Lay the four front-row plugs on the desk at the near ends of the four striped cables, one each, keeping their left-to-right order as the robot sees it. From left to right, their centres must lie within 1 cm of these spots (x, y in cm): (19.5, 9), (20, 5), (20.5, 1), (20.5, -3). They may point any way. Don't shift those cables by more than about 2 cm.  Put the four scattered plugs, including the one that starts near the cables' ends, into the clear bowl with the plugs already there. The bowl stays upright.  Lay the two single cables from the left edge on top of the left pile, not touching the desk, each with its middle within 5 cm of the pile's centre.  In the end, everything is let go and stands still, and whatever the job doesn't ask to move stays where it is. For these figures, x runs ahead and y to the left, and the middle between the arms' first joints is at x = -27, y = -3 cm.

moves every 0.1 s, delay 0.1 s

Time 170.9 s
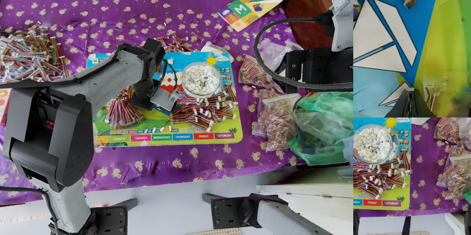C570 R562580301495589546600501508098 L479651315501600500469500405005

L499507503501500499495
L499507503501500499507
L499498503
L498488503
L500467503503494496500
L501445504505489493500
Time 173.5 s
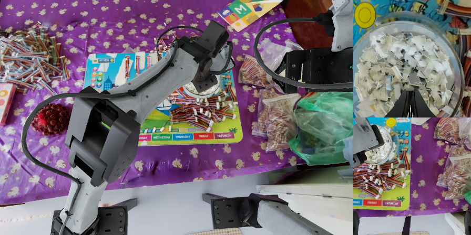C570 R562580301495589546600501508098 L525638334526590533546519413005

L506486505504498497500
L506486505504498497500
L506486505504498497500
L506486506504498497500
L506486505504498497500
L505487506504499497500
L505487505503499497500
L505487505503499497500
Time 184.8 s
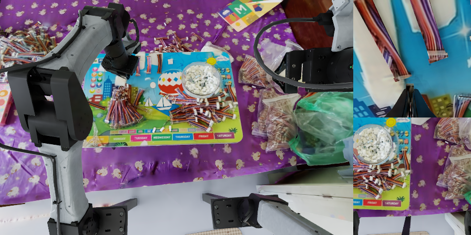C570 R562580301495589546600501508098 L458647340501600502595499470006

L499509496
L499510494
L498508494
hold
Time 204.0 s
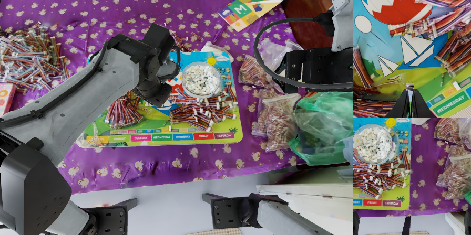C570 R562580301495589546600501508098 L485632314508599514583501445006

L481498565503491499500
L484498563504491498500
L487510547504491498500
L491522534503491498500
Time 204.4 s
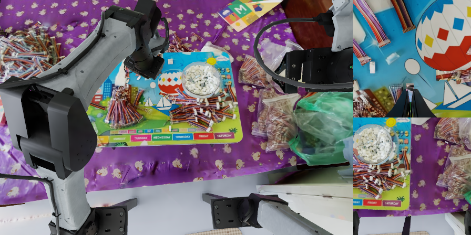C570 R562580301495589546600501508098 L479635336507598517589501455006

L494528519502492498500
L498527515504492498500
L499521511504494498500
L499516510504496499500
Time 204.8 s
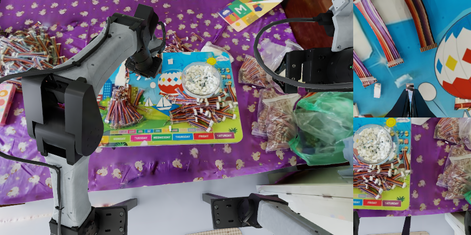C570 R562580301495589546600501508098 L478645341506598517592501461006

L499506511504497499500
L498501510504498499500
L498499508503498500500
L497498506
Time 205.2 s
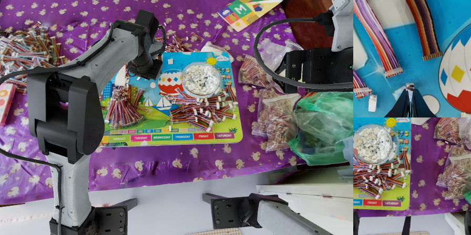C570 R562580301495589546600501508098 L478648342507598519593500462006

L497499504
L497499504
L497499504
L497499503
L497499503
L497499503
L497498503
L497498504
L497499503
L497499503
L497499503
L496500503
L495500502
L494501502
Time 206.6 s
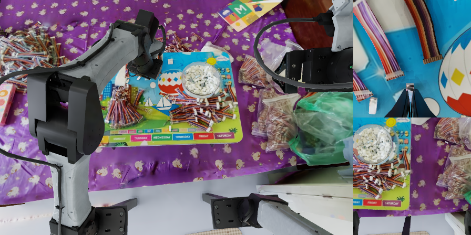C570 R562580301495589546600501508098 L478649343507598520593500463006

L493502501
L494500502
L496498502
L497496503
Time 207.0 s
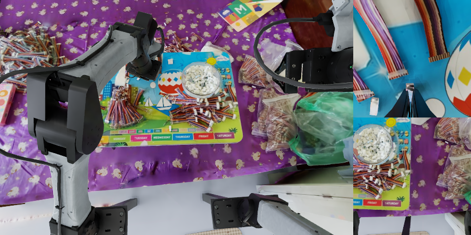C570 R562580301495589546600501508098 L477650342507598519593500464006

L498496503
L498496503
L498496502
L498495502
L498495502
L498495502
L498495502
L498495502
L498495502
L498495502
L498496502
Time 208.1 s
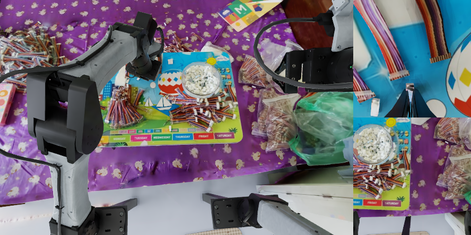C570 R562580301495589546600501508098 L477650342507598519593501464006

L499496502
L500496502
L501496501
L501496501
L500497501
L499498501
L499499500
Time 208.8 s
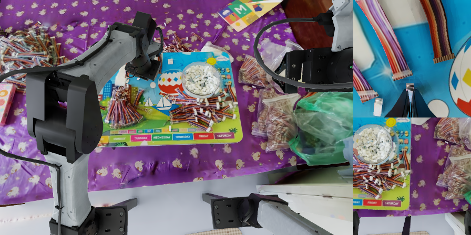C570 R562580301495589546600501508098 L476650343507598519593501464006

L498498500
L499497501501501499514
L500495501501501499509
L501494501
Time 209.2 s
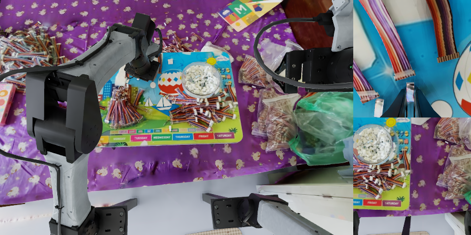C570 R562580301495589546600501508098 L475651342506598519594501465013

L502493501
L502485501
L503476502
L505456501501500499500
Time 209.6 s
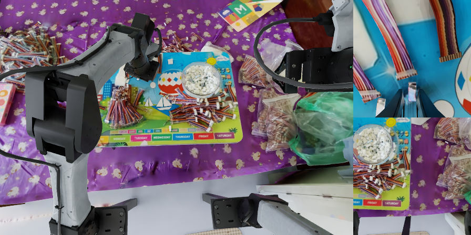C570 R562580301495589546600501508098 L475651342506598519594501465015

L506439501501498499500
L515440477499495499505
L523448452496493499505
L529468427493490500506
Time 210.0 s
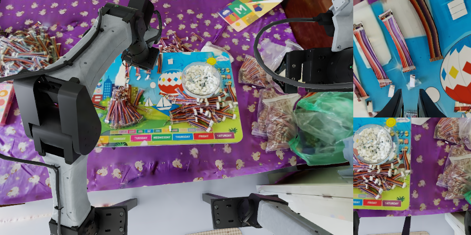C570 R562580301495589546600501508098 L477637343507597522595501468018

L535481419493489500500
L533491421494486500505
L529495427495484499500
L526498437497482499505
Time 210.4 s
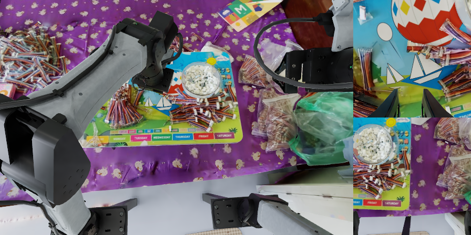C570 R562580301495589546600501508098 L487632317504599513597500474024

L524499444498482499500
L520509457498482499500
L517519466498483498500
L510525480499485499500
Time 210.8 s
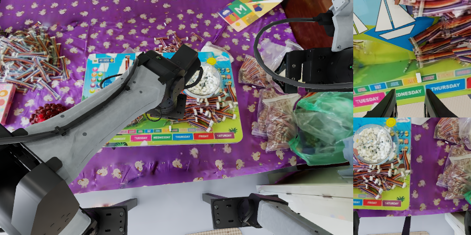C570 R562580301495589546600501508098 L495634298501600509599500487028

L507525490500488498500
L506518499501492498500
L506516502502495498500
L505510501501497499500
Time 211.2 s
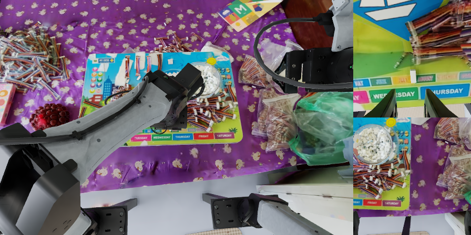C570 R562580301495589546600501508098 L496642294501600508600499498028

L504509499
L503506498
L501506497
L501506496
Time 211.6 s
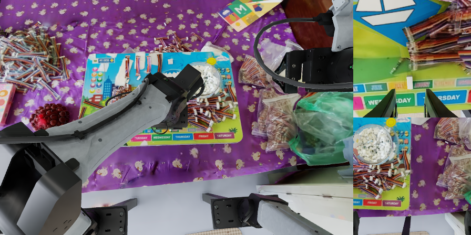C570 R562580301495589546600501508098 L497643295503599510600497499028

L500506496
L500505496
L500505495
L500506495
L500506495
L500506495
L500506495
L500506495
L499505496
L500503497
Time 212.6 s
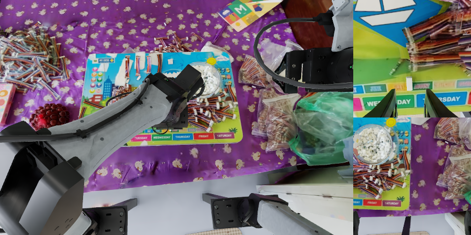C570 R562580301495589546600501508098 L497644295502600509600498500028

L500501498
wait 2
L500500496
L499500493
L499504493
L499506495
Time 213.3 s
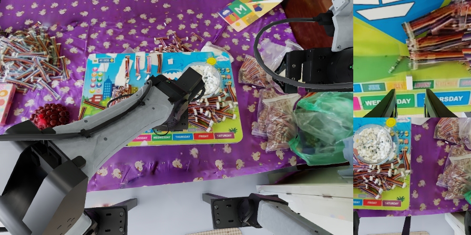C570 R562580301495589546600501508098 L497645293501600508600499500028

L500506499
L502506502
L502506503
L502507503
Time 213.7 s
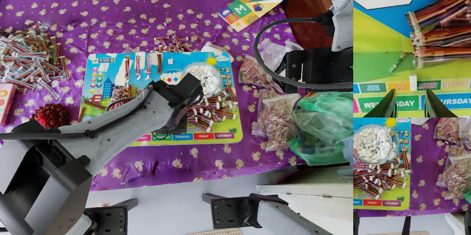C570 R562580301495589546600501508098 L496648292501600507600499500028

L502508501
L501509501
L501508500
L501508500
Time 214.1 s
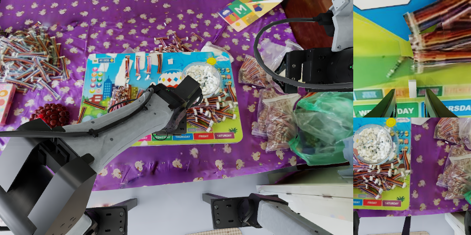C570 R562580301495589546600501508098 L496651292501600508600499500028

L501506500501500500495
L501506500501500500495
L500507499500500500494
L502506499500500499494
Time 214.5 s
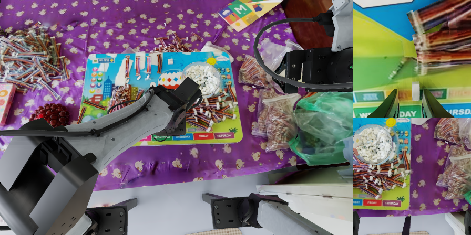C570 R562580301495589546600501508098 L496651292500600508600500500023

L502506498500501499494
L502506498499501499494
L502506498499501499494
L502506498499501499494
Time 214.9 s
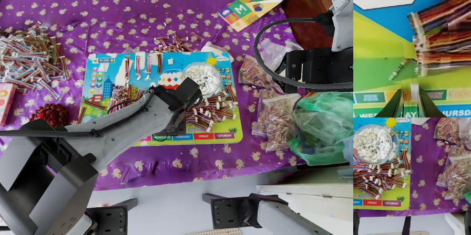C570 R562580301495589546600501508098 L496651292500600509600500500015

L502506497499501499495
L502506497499501499495
L502506497499501499495
L502506497498501499495
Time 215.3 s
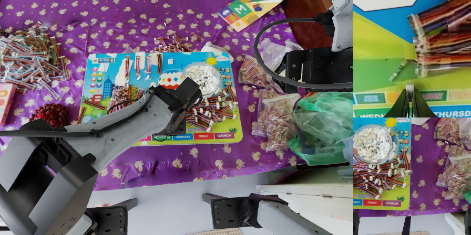C570 R562580301495589546600501508098 L496651292500600510600500500006

L502506497498501499495
L502506497498501499495
L502506497498501499495
L502498496498501499507
L502489497
L501468499499500498500
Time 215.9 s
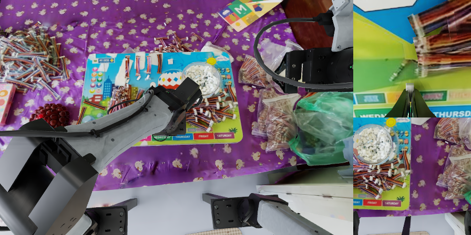C570 R562580301495589546600501508098 L496651292500600510600500500005

L501447503501500497500
L497436526504499496500
L493432545506499496500
L485449564507498496500
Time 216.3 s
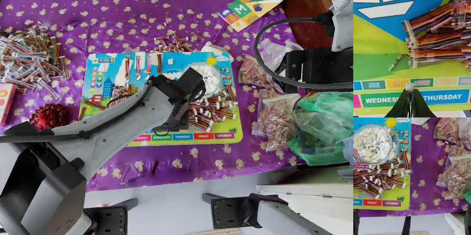C570 R562580301495589546600501508098 L497641296503599510600497501006

L480471571505499498500
L479493569502501500500
L481499569502502499500
L485497565504502498500
